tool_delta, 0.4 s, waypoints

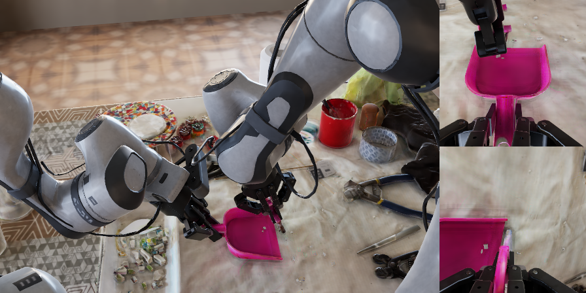R 115 840 803, 33 94 0, 91 -32 27, 11. L -12 853 772, 61 79 4, 8 -1 -100, 27. Camera 887, 0 63 77, 100 0 0

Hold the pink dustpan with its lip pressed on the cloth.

R497479491508497499489 L500499501500501500473
